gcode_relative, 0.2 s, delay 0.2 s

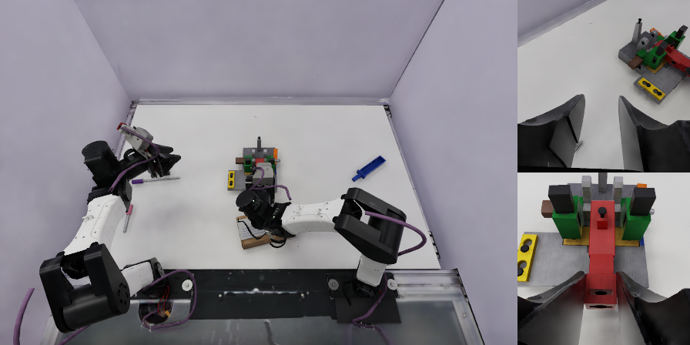R 306 -1 81, 95 0 -31, 0 -100 2, 30. L 343 263 209, 70 -70 -14, -70 -71 0, 39. Camera -109 13 853, 51 -1 -86, -1 -100 1

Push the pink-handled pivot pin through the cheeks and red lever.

T1 G91 G1 X4.1 Y-0.3 Z-0.1 A0.0 B0.0 C0.0 S0.0
T2 G91 G1 X0.0 Y0.0 Z0.0 A0.0 B0.0 C0.0 S38.9
